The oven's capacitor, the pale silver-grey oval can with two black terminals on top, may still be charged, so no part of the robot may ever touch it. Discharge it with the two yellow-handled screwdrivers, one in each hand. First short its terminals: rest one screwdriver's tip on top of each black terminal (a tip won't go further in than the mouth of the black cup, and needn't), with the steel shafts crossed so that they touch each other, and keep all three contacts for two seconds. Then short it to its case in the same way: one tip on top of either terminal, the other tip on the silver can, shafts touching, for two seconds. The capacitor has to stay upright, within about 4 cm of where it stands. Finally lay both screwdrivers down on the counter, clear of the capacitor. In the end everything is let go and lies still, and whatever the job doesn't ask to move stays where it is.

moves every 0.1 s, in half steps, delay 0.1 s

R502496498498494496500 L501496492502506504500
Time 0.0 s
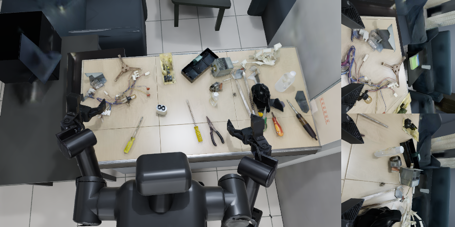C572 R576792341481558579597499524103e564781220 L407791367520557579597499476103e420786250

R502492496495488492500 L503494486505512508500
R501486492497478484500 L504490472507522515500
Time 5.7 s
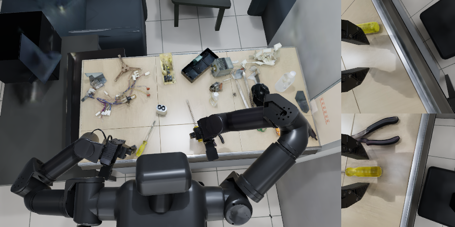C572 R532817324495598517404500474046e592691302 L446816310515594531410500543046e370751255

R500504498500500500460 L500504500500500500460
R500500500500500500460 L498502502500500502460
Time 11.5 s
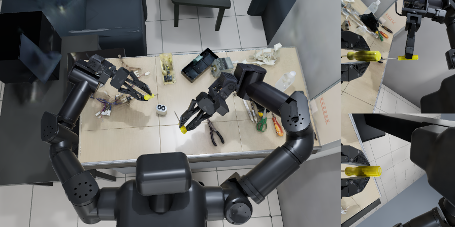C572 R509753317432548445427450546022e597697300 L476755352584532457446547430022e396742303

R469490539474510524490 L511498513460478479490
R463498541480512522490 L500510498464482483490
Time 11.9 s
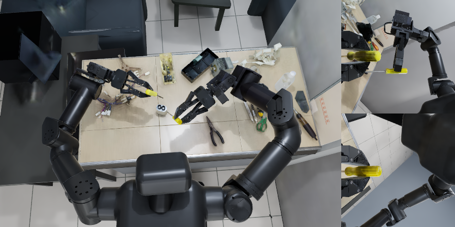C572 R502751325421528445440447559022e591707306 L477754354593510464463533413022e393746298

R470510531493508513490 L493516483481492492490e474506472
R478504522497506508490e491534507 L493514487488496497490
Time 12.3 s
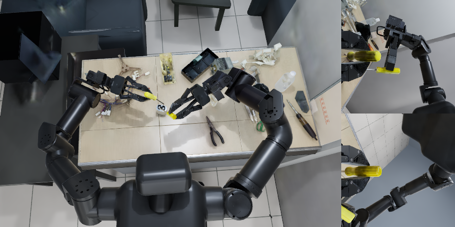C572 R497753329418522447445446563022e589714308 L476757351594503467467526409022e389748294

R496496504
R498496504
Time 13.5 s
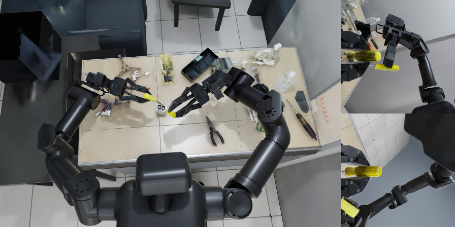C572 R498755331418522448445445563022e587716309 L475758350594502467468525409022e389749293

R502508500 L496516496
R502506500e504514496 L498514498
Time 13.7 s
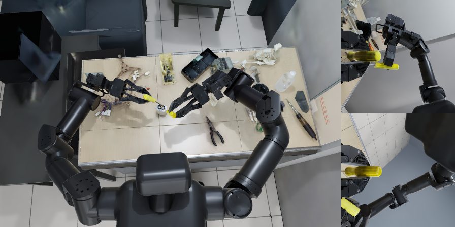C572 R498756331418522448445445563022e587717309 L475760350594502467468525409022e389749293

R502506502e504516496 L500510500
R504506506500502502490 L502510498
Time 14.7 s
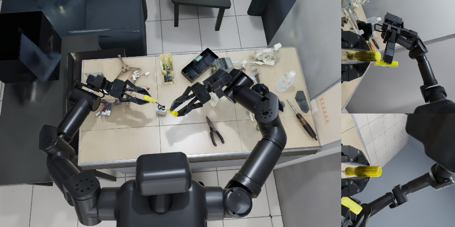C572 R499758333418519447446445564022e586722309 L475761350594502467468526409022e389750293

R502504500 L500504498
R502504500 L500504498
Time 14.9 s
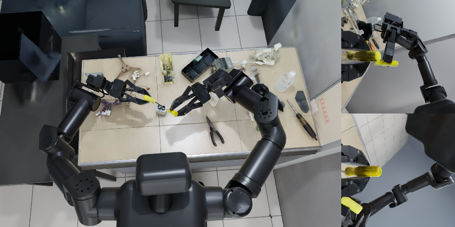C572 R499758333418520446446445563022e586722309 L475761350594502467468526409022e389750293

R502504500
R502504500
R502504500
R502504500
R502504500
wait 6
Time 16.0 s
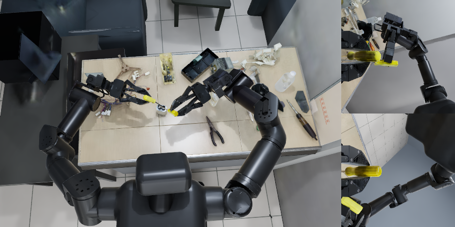C572 R499758333418520446446445563022e586722309 L475761350594502467468526409022e389750293

hold
hold
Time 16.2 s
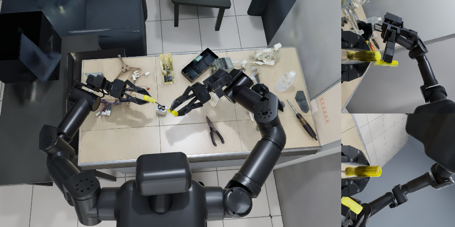C572 R499758333418520446446445563022e586722309 L475761350594502467468526409022e389750293

hold
hold
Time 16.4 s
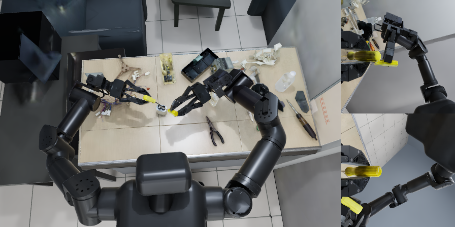C572 R499758333418520446446445563022e586722309 L475761350594502467468526409022e389750293

hold
hold
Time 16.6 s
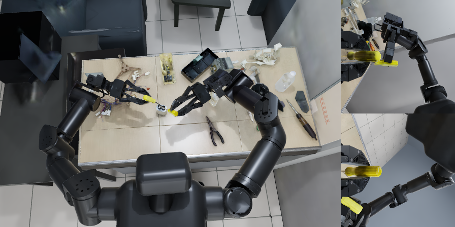C572 R499758333418520447446445563022e586722309 L475761350594502467468526409022e389750293

hold
hold
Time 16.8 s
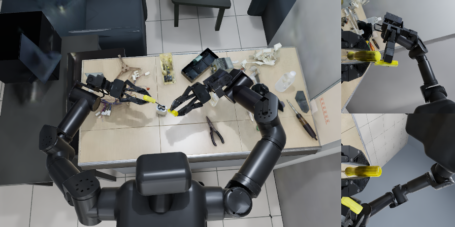C572 R499758333418520447446445563022e586722309 L475761350594502467468526409022e389750293

hold
hold
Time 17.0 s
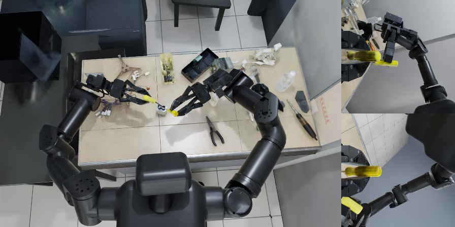C572 R499758333418520447446445563022e586722309 L475761350594502467468526409022e389750293

hold
hold
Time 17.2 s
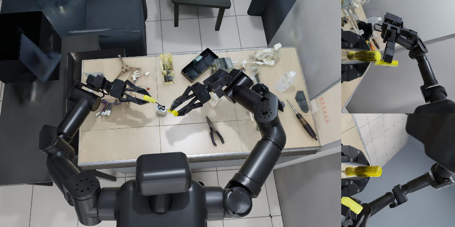C572 R499758333418520447446445563022e586722309 L475761350594502467468526409022e389750293

hold
hold
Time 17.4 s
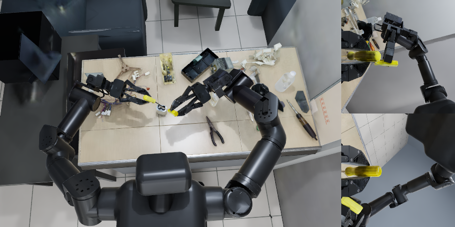C572 R499758333418520447446445563022e586722309 L475761350594502467468526409022e389750293

hold
hold
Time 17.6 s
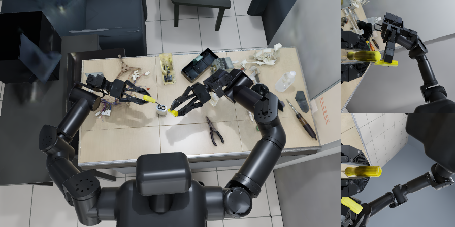C572 R499758333418520447446445563022e586722309 L475761350594502467468526409022e389750293

hold
hold
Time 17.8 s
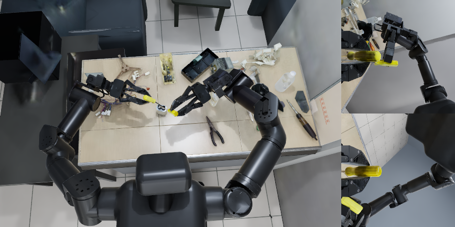C572 R499758333418520447446445563022e586722309 L475761350594502467468526409022e389750293

hold
hold
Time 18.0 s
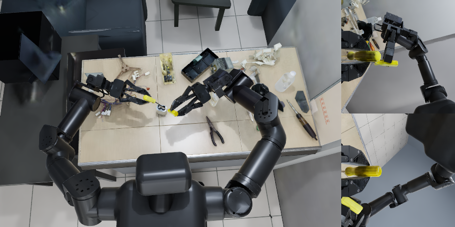C572 R499758333418520447446445563022e586722309 L475761350594502467468526409022e389750293

hold
hold
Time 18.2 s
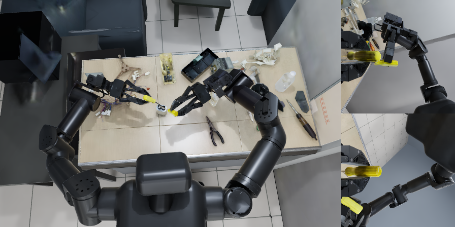C572 R499758333418520447446445563022e586722309 L475761350594502467468526409022e389750293

hold
R498492496 L502492500502498500490
R496482494500502498490 L502482500
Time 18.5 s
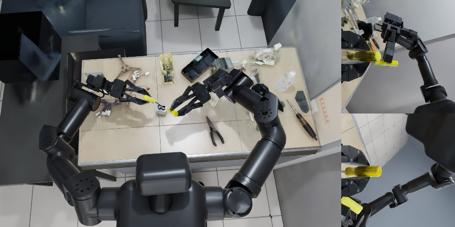C572 R499758333418520447445446564022e587721309 L475761349595503467468526409022e389749292

R491472491497502492490 L501474490512496499490
R485462491495502490490 L500466482522492498490
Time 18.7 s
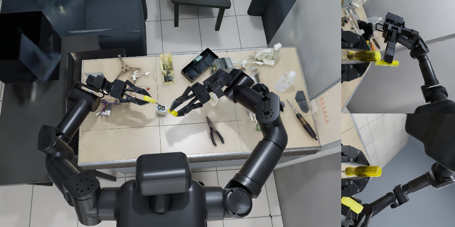C572 R499757333418522447444449565022e588718308 L475761348595505468468528409022e387749291

R479464494493504489490 L497478468530488496490
R478474498491504485490 L497496458534488495490
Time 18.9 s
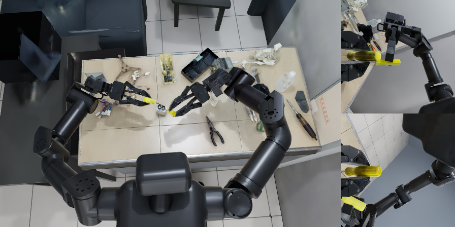C572 R497754332418524448443453568022e589714308 L476759346596508473472538412022e383748287

R478478500493504485490 L496508452532488495490
R476476504493504487490 L498508452530488496490
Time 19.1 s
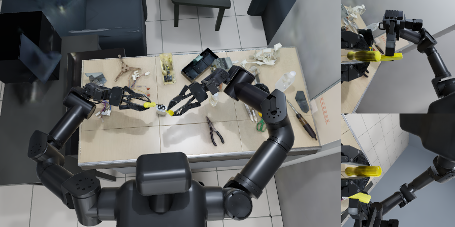C572 R495753333419528449442460571022e590710307 L476761340597510478476549416022e379747283

R480484504495502488490 L499512460524492496490
R480492504495502492490 L500512470518494497490
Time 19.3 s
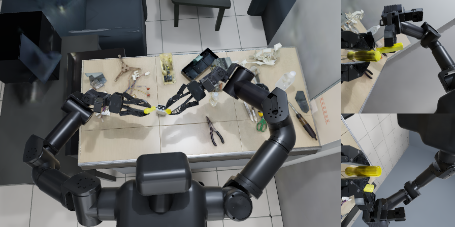C572 R493752333420531449440465572022e589707308 L475764336597512482478557421022e377747279

R486492501 L501500488510496495490
R492490499 L500488498
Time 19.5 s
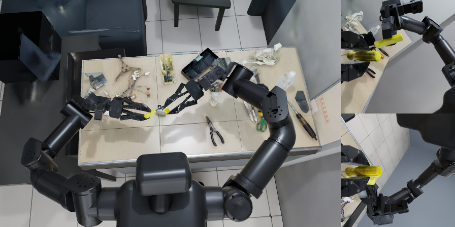C572 R492753334420532449440467573022e589706308 L475766333598513483479560423022e376747277

R494490499 L500484506
R494492497 L500484506
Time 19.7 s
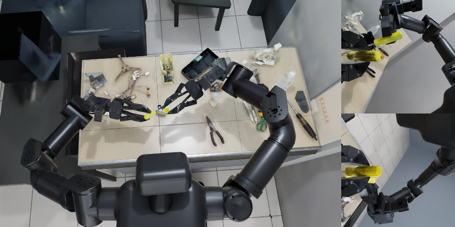C572 R492753334420532449440467573022e588706308 L475766333598513483479560423022e375747277

R496492496 L500484506
R496490496 L501484508
R496492498 L500486506
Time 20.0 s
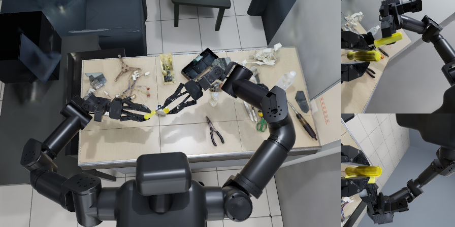C572 R492752333420532449440467573022e588706308 L475765334598512483480560423022e376747277

R498494500 L500490504
L500494502
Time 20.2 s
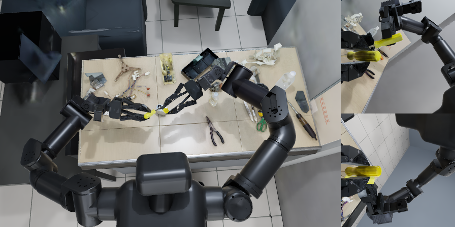C572 R492752334420531449440467573022e588706308 L475764334598511484480560423022e376747277

hold
hold
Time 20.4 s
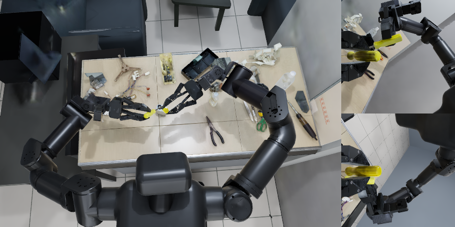C572 R492752333420531449440467573022e588706308 L475764334598511484480560423022e376747277

hold
R498506504 L502496500
R499514506500498502490 L502496500
R499522506 L502500500
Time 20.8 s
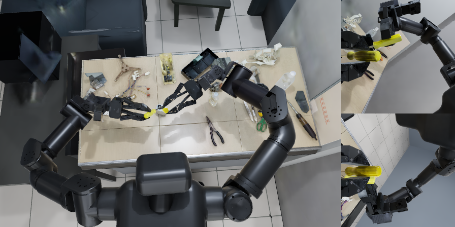C572 R491752334420531449440466573022e588707309 L476763334598511484480561423022e376747277

R497524506
R499522506 L502504500
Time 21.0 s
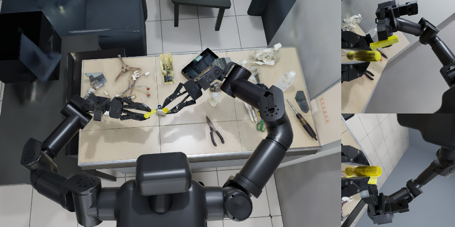C572 R491754335420530448440466573022e587709309 L476763334598511484481561423022e376747277

R498520504 L504506498
R500516502 L504508496
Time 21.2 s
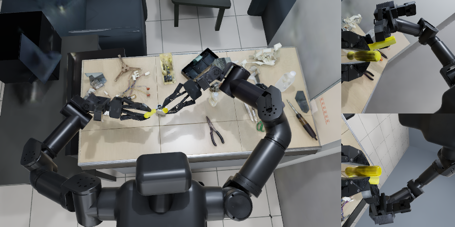C572 R491756335420530448440466573022e586710310 L476763334598511484481561423022e376747277

R500514500 L503508494
R502512500 L503510492
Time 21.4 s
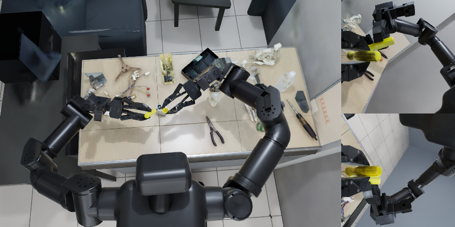C572 R491757335420530448440466573022e585710310 L476763334598511484481561423022e376747277

R500512500 L501512492
R500508502 L500512494496502500490
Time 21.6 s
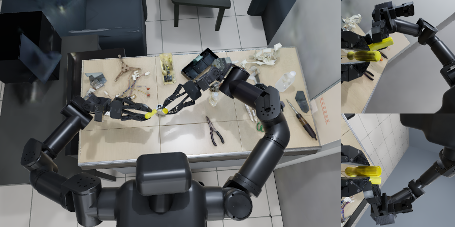C572 R491758335420530448440466572022e585711310 L477764333598511484481561423022e376748277

R500506500 L498512498496502498490
R502506500 L500514498
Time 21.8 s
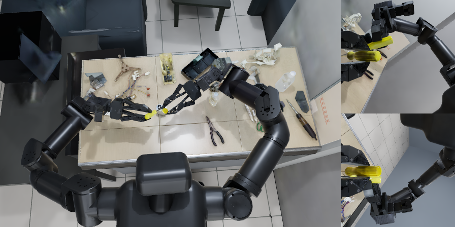C572 R491758335420530448440466572022e585711310 L476764333598510483481560423022e376748277

R502506500 L501516494
R502508500 L501514490502500500490
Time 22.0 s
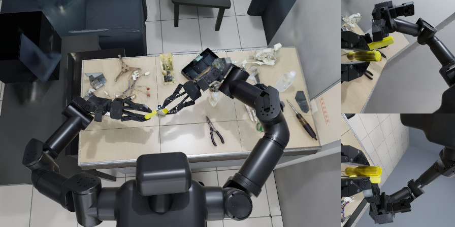C572 R491758335420530448440466572022e585711310 L476765333598509483481560422022e376749277

R502508500 L503516488504500502490
R502506500 L501514490
